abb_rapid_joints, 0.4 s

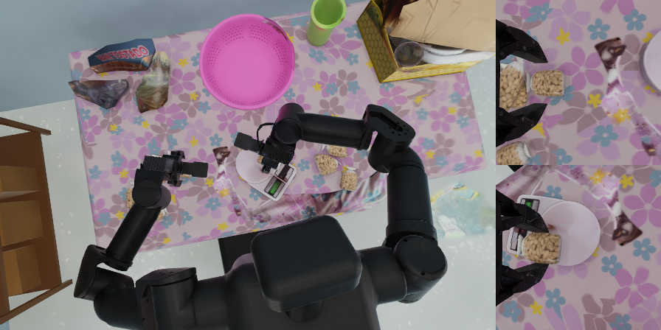R joints 121 -157 -96 -93 -109 76 -50, 288 -41 54, -2 1 -100, 85 -52 -2, 59. L joints -1 52 -29 -115 -45 21 -80, 313 288 48, 0 0 -100, -96 28 0, 78. Camera 216 56 1175, 6 -1 -100, -18 -98 0
T_ROB_R: MoveAbsJ [121.4,-156.7,-95.8,-92.7,-109.0,76.3,-50.4], vmax, fine, tool0;
T_ROB_R: g_MoveTo 58.9;
T_ROB_L: MoveAbsJ [-0.9,52.2,-29.0,-115.3,-45.2,21.4,-80.4], vmax, fine, tool0;
T_ROB_L: g_MoveTo 78.1;

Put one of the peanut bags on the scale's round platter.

T_ROB_R: MoveAbsJ [119.8,-156.8,-92.9,-92.7,-108.0,74.2,-48.8], vmax, fine, tool0;
T_ROB_R: g_MoveTo 73.9;
T_ROB_L: MoveAbsJ [-1.6,49.6,-30.9,-109.6,-46.2,19.6,-77.1], vmax, fine, tool0;
T_ROB_L: g_MoveTo 38.6;
